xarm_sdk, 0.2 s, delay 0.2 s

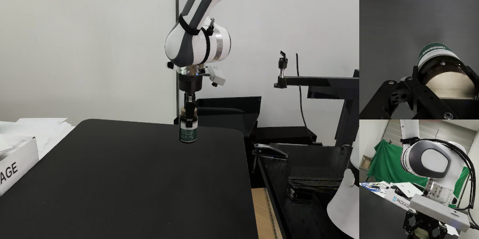R 386 -375 127, 2 -1 -100, -5 100 -1, 65. Camera 370 485 521, 5 -91 -41, -100 -5 0
arm.set_servo_cartesian([385.6, -374.6, 126.8, -179.5, 1.2, -177.4])
arm.set_gripper_position(625)

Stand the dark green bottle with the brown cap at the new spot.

arm.set_servo_cartesian([375.6, -362.5, 135.4, -179.9, -0.1, -178.4])
arm.set_gripper_position(235)
